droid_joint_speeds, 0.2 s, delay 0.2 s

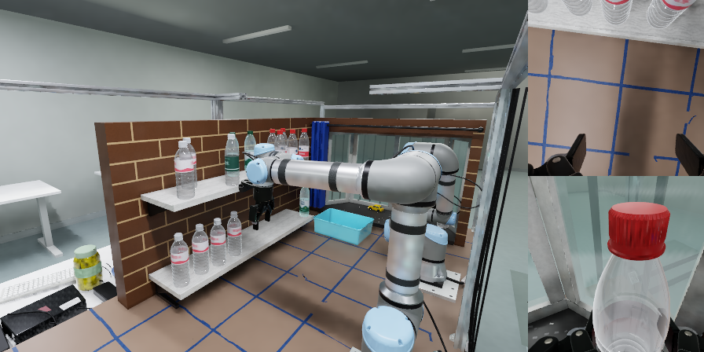R joints -2 -63 130 -218 -113 13, 7 -981 181, -43 -80 -43, -88 48 0, 62. L joints -89 -90 -92 -85 88 -7, 518 243 340, 8 -3 -100, 13 -99 4, 88. Camera -125 1032 774, 61 -76 -22, -78 -62 0

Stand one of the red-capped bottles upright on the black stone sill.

[0.00, 0.00, 0.00, 0.00, 0.00, 0.00, 0.74, 0.00, 0.00, 0.00, 0.00, 0.00, 0.00, 0.00]
